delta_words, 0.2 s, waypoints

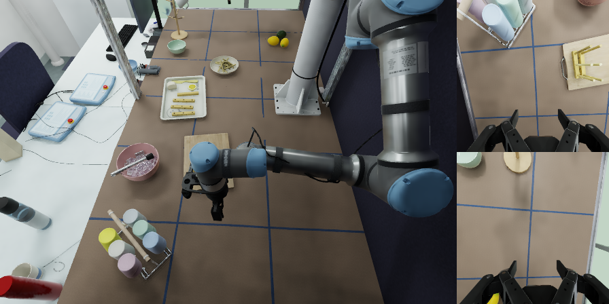R 0 786 1919, 9 99 10, -2 -10 100, 88. L -29 792 317, 12 99 -2, 9 1 100, 88. Camera 1015, -1 82 57, 100 1 0

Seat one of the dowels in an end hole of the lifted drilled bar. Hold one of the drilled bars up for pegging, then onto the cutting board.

R down 1 near 5 tipaway 0 close 40 L left 1 away 7 tipaway 0 close 40
